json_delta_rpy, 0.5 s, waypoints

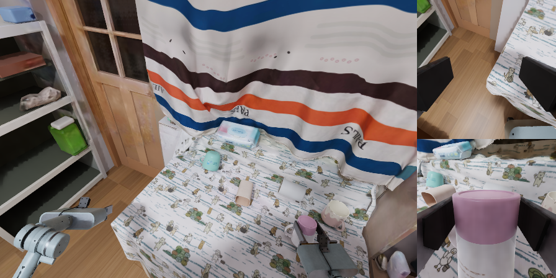R 484 -403 119, 98 2 -21, 2 -100 0, 71. L 544 396 147, 66 -1 -75, -2 -100 -1, 88. Base. Camera 121 -1 851, 77 -4 -64, -3 -100 3

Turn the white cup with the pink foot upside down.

{"right": {"position": {"x": -24.8, "y": 5.2, "z": -18.7}, "rotation": {"roll": 0.1, "pitch": -15.3, "yaw": 0.6}, "grip": 0.77}, "left": {"position": {"x": 0.0, "y": 0.1, "z": -0.1}, "rotation": {"roll": 0.1, "pitch": 0.0, "yaw": 0.0}}}
